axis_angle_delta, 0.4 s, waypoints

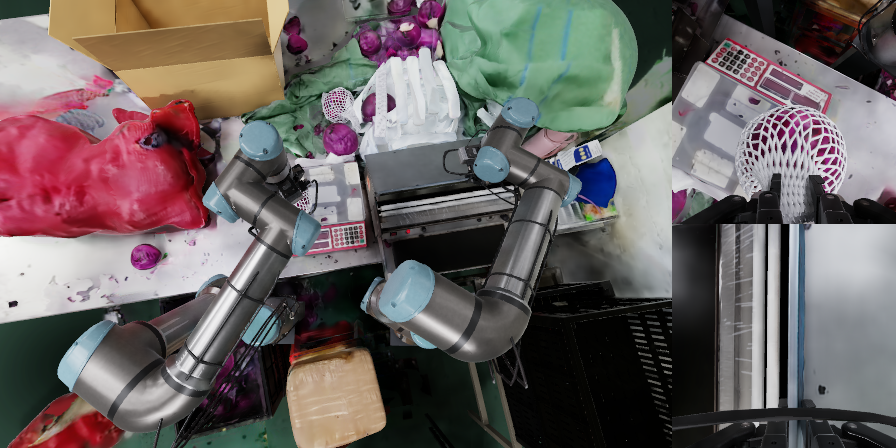R 456 -392 246, -14 -2 -99, 98 17 -14, 13. L 368 173 353, 0 1 -100, -57 82 1, 26. Camera 91 30 1216, 21 0 -98, 1 -100 0

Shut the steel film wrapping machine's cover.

right position: -1.9 -0.5 -4.9; rotation: 0.16 -0.99 0.00 7.4; gripper: 0.0
left position: 5.1 -14.0 1.0; rotation: -0.76 -0.65 0.05 0.2; gripper: 0.0
